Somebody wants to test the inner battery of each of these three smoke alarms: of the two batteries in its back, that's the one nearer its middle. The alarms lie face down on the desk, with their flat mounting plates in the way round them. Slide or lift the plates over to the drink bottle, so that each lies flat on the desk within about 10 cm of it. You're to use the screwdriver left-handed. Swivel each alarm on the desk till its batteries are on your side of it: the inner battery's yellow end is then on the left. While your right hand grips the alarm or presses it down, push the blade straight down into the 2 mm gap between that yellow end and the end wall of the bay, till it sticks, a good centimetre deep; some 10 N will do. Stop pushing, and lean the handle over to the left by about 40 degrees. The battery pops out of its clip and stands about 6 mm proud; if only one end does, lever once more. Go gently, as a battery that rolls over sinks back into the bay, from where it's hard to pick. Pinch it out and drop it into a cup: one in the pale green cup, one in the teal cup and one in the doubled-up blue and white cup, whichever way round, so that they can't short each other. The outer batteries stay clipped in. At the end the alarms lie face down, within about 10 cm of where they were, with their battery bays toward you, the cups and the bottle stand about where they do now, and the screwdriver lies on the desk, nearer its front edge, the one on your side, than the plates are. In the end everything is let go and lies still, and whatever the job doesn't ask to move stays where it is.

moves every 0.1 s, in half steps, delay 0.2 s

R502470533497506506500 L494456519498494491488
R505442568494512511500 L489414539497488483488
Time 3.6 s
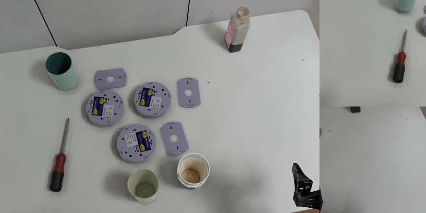C566 R576672292496556582600500506100 L422670263483556581598504518100

R500436586494514511493 L488400555496486479482
R493444588496512509493 L490410563497486481487
R488460583495508505500 L492426566495488483494
R488472561495506503500 L494446552498492489500
R482482562496504501495 L499454559498492489488
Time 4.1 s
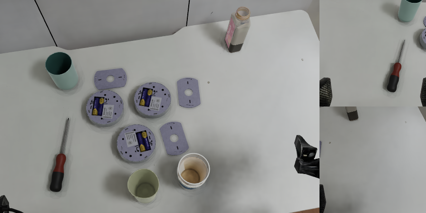C566 R576665305497562579600506499094 L420656271483562576597495526077

R477488567494502501495 L499456569496492489488
R471490576494504501500 L503454582496492489494
R478490561 L504462566500494492500
R472498560496500499500 L505470570500494492487
R468506563494500499500 L507476579498494491487
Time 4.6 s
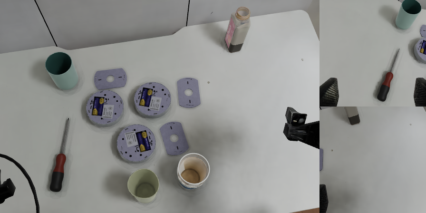C566 R572663318498567574600508495090 L419649283483568571594490532065

R460510570492498499500 L511476592496494491494
R467506555 L510480573497494493500
R466512552494498499492 L514486574497494493488
R459520555494498497492 L517492581497494495488
R452526560493496497500 L520498589495494495494
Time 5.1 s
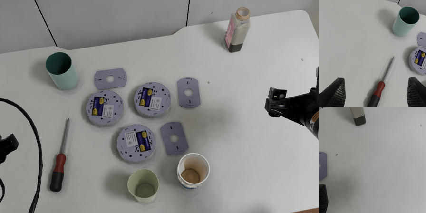C566 R565666329499572569600507495088 L420646297483573566592488537050

R462518548 L517498570497496495500
R461522545496496497500 L519504571497496495487
R457528545494496497500 L524508576497496495487
R450536549493496497500 L528512587497496495494
R462526540 L521510569
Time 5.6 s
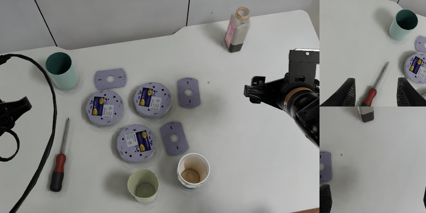C566 R557673338499577564600504496082 L423648311483579559590488542032

R460530537496498497494 L524514568498496498488
R456536536496496497494 L529520571498496498488
R448546539494496499500 L534526580496494497494
R459534531 L527522562
R458536529496496497500 L529524561498496498489
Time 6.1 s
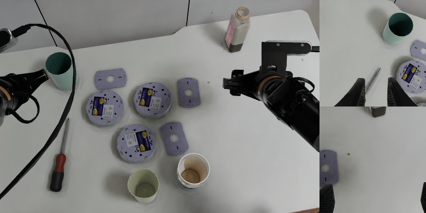C566 R549682345500581559600502497077 L427654325482582554588489546018

R454542528496496497500 L533530563498496498489
R448552529494494497500 L539538571498496498500
R461538523 L532530557
R459540521496496497500 L532532555500498500500
R455546520496496497500 L536536558500498500500
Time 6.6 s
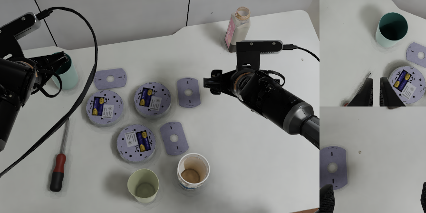C566 R540692350500584554600501499077 L432663337481585548587492549005

R450556519496494499500 L541546563498496500500
R461544515 L535536549
R461546511496494499500 L536538546500498498500
R457550510496496499500 L538544548500498500500
R451560509494494497500 L542552555500496500500
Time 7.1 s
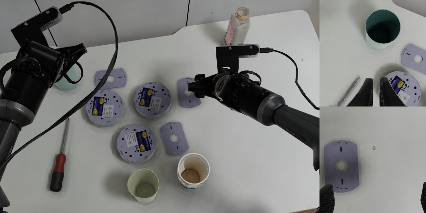C566 R532703352499586550600499502077 L438673346479587544585495552005

R462546509 L536542544
R462548505496496499500 L537544540500498500500
R461552503496496499500 L539548540500498500500
R455562500496494501500 L544558545500496500500
R464548499 L536546533
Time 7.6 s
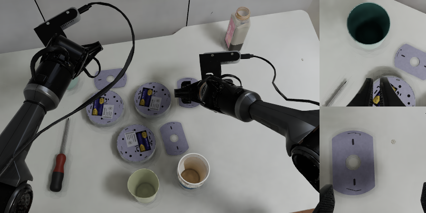C566 R525715353500589546600498504077 L443684353477589540584498554005

R477524502 L537548531502496500500
R489506506 L539552532502496500500
R493498507 L544562535
R495498507 L538550528502498500500
R495498505 L538552526
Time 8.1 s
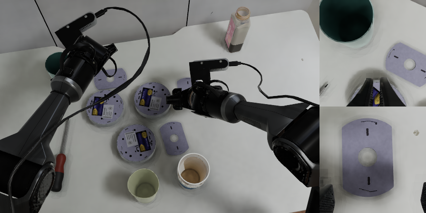C566 R520722352498590544600499506077 L449697358474590536582501557005

R495498505 L540556526502498500500
R497498504 L542562524502496500500
L537550521
L533544517502498500500
L530536516
